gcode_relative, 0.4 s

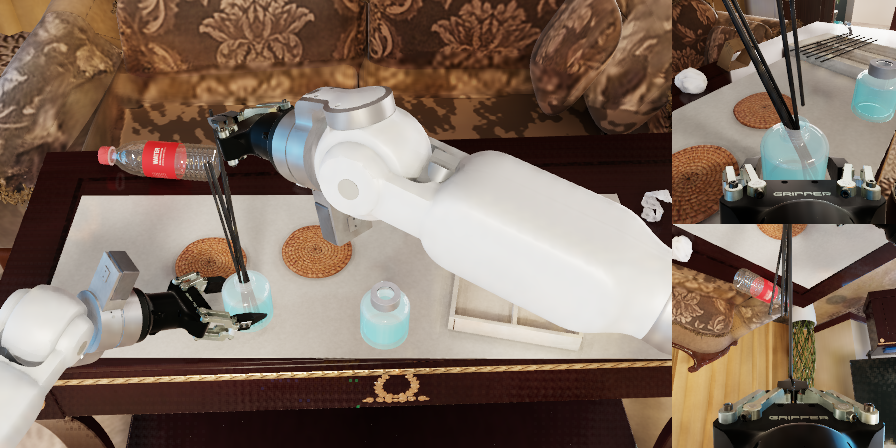R 692 153 342, 70 59 -40, -63 77 3, 2. L 673 144 34, 51 -70 -50, -81 -58 0, 68. Camera 8 -3 886, 69 2 -72, 1 -100 -2

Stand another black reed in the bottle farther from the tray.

T1 G91 G1 X1.0 Y1.3 Z-8.7 A0.2 B-0.7 C0.0 S0.0
T2 G91 G1 X0.0 Y0.0 Z0.0 A0.0 B0.0 C0.0 S57.8
